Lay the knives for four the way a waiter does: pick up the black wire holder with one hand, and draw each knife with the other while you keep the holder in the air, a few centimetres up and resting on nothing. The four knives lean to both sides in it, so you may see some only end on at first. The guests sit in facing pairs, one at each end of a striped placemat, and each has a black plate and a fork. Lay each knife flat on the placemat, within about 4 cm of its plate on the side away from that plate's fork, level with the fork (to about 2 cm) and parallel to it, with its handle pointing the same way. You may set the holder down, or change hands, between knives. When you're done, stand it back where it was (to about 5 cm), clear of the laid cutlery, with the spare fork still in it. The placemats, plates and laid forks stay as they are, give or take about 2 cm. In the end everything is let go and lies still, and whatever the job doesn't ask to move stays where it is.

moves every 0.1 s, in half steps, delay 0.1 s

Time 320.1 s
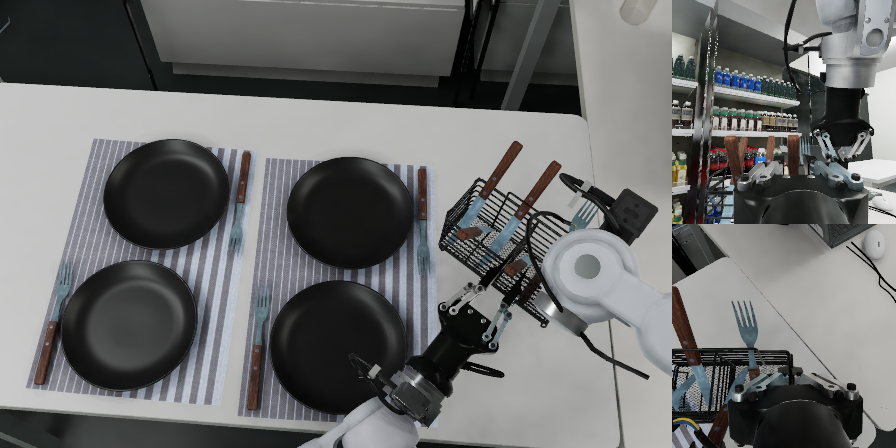C564 R588734346529590533575500434003e631658260 L561718344564479574576500435020e440751243

L502500500500500500487
L502500498500502500487
L502500498500502500487
L493482493
L486464485
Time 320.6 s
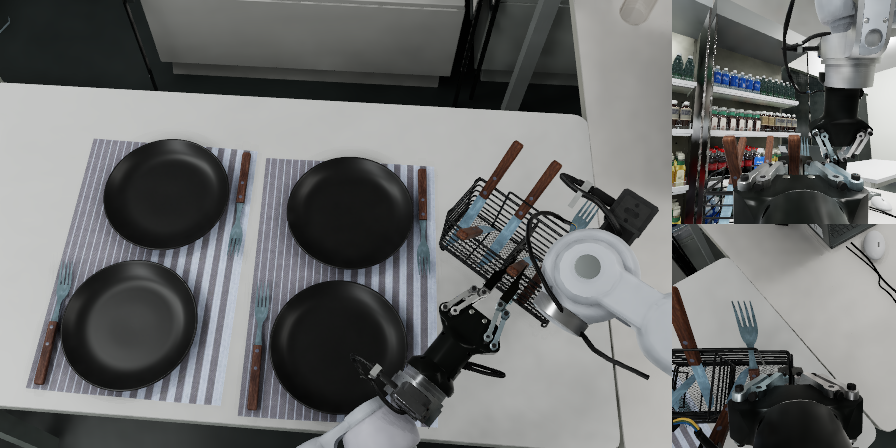C564 R588734346529590533575500434003e631658260 L562717344564480574575500434014e439750244

L473430471
L466408459e461490510
L460388458e460486520
L464382459
L470390481
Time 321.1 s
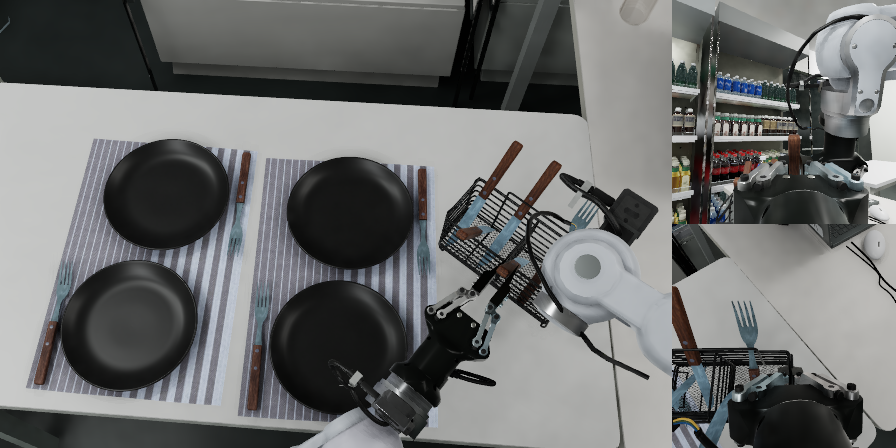C564 R588733346529590533575500434003e631658260 L555701337564481574576500434014e432749246

L474400501
L484442506
L494470499e498494516
L502494498e497496508
L502496498
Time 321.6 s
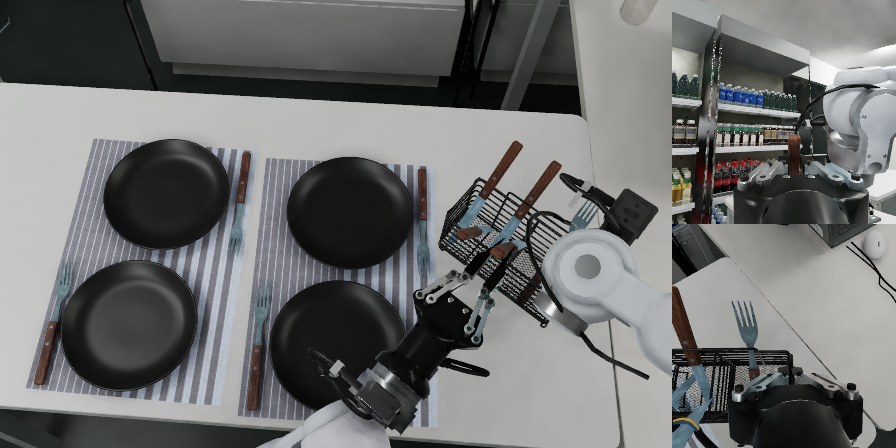C564 R588733346529590533575500434003e631658260 L550686336564480574575500434014e432747250

L502496496
L502496496
L500496498
hold
hold
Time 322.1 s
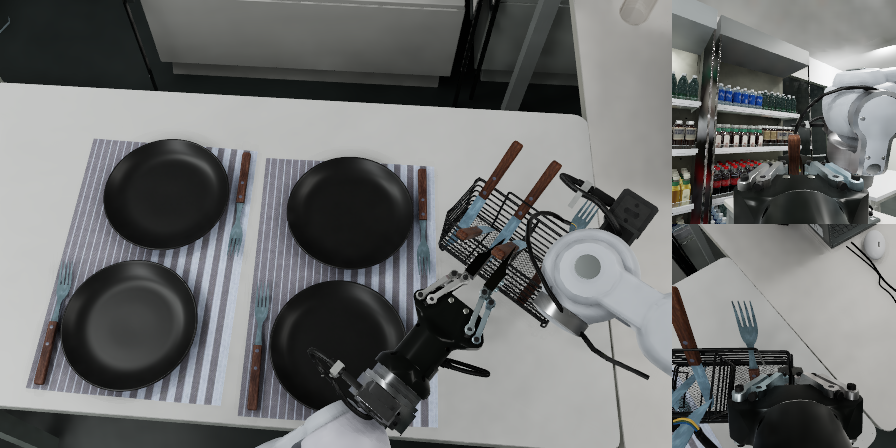C564 R588733346529590533575500434003e631658260 L550686336564479574575500434014e430747250

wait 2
L482500482503502506490
L464502463505504512490
L451502453506508516490
L449498451506510518490
L445496449510510521490
L447496449510512523490
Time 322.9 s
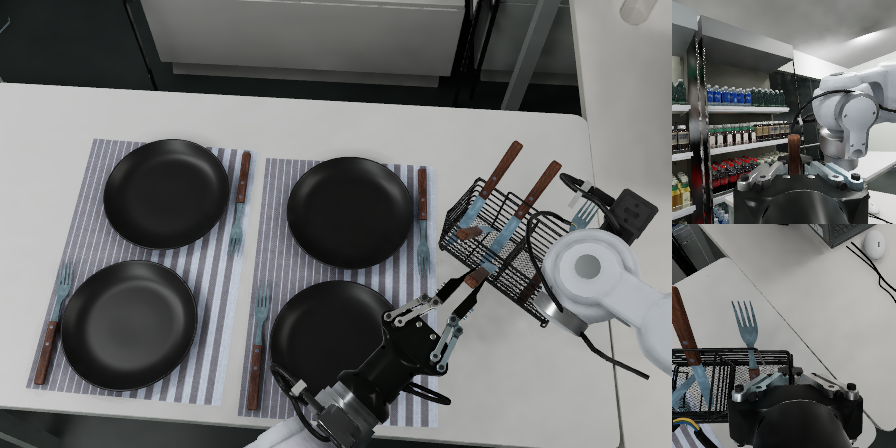C564 R588733346529590533575500434003e631658260 L541686327571485569570512430014e414742247

L455508456511514527490
L464514463515516531490
L476528476516516535490
L485534487516516535490
L491540493513516533490
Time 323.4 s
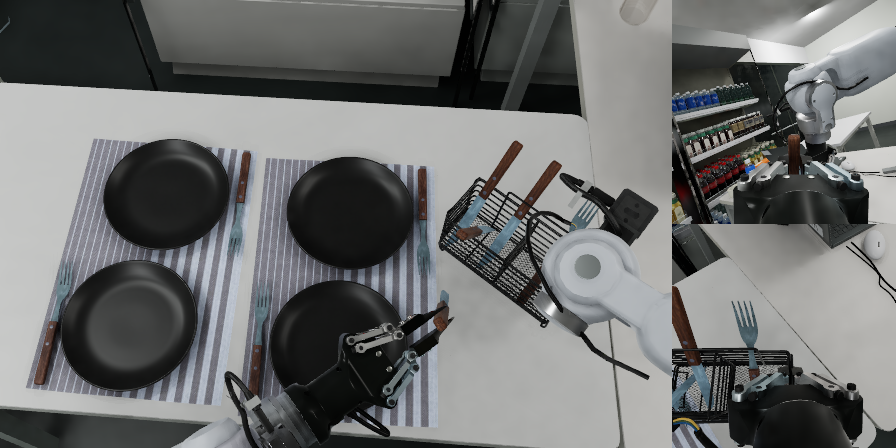C564 R588733346529590533575500434003e631658260 L532691317583498556553537424014e393727247

L494546499513516533490
L498550500514516535490
L500552502514514535490
L500552504513514533490
L500554504513516533490
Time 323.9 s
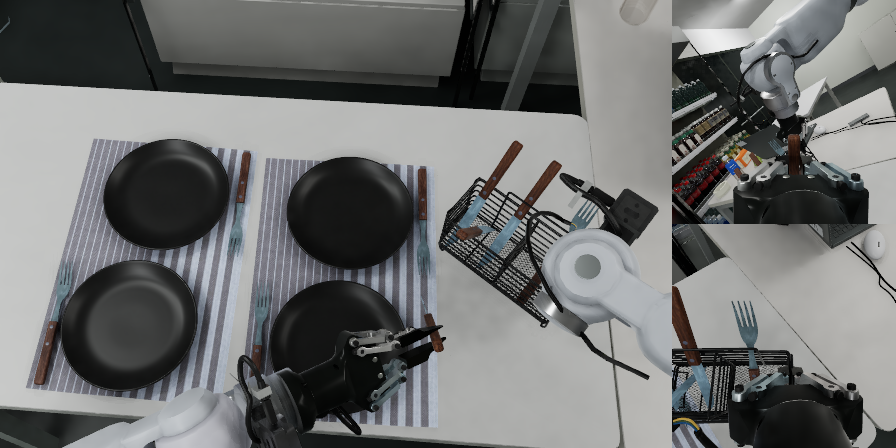C564 R588733346529590533575500434003e631658260 L532703314588518544527559423014e385716253

L501554506513516533490
L500552504513516533490
L500550504514516535490
L502548504514516535490
L504546504513516533490
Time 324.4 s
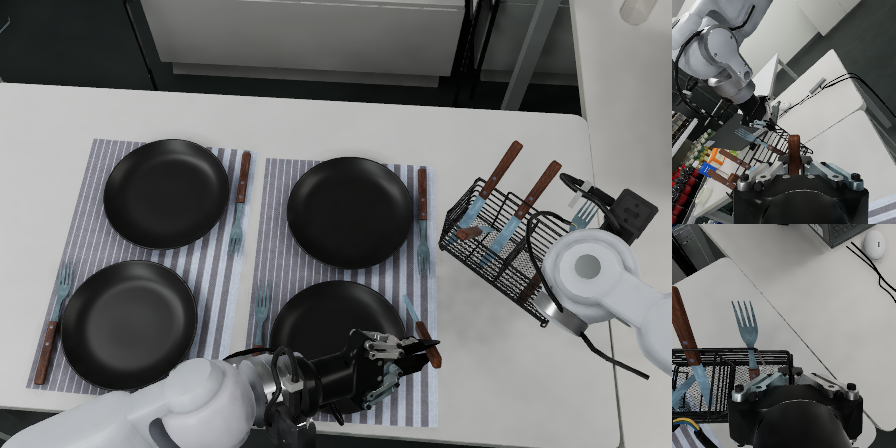C564 R588733346529590533575500434003e631658260 L532716314585540534495571430014e385709262

L504546502513516533490
L502544502513516533490
L504542502513516533490
L504540502513516533490
L504538502513518531490
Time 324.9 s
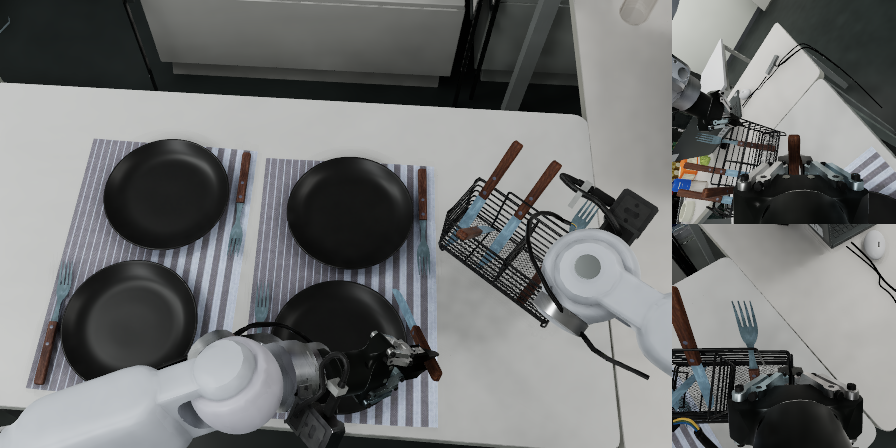C564 R588733346529590533575500434003e631658260 L532727314576558529466573441014e390703273

L504538502513518533490
L502538504511516533490
L504534502513516533490
L502536504513516533490
L506536499513518533490
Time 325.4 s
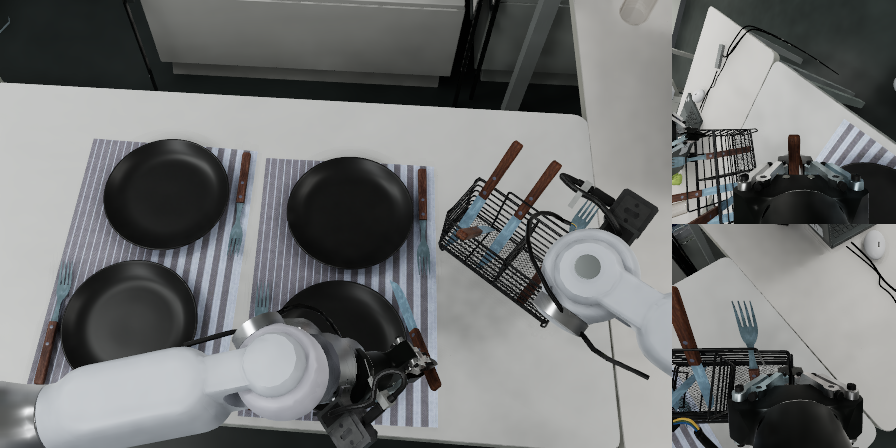C564 R588733346529590533575500434003e631658260 L532737314558577526435563458014e400696286

L504536502513518533490
L504536500513518533490e561476544
L502536502514516535490
L504536500513516533490
L504536502513518533490
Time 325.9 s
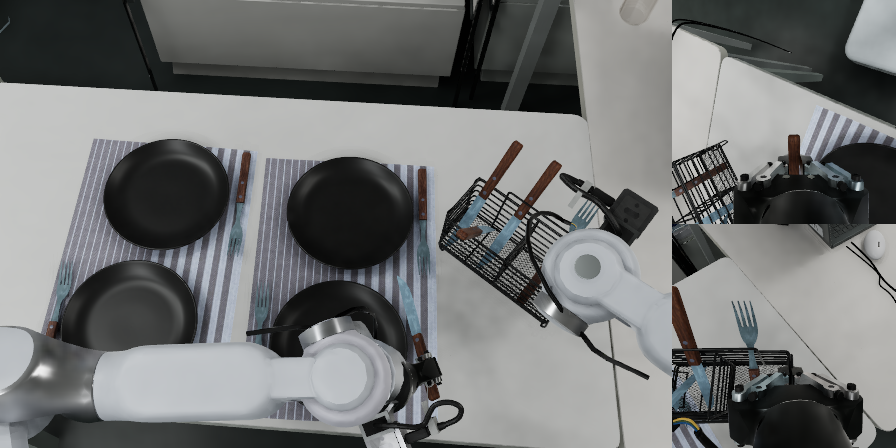C564 R588733346529590533575500434003e631658260 L532746313538588528414544476014e415689297

L502538502514518535490e572438539
L502536504514516535490e578428538
L499536506516516535490
L498538504514516535490
L502546502513516533490e590448519
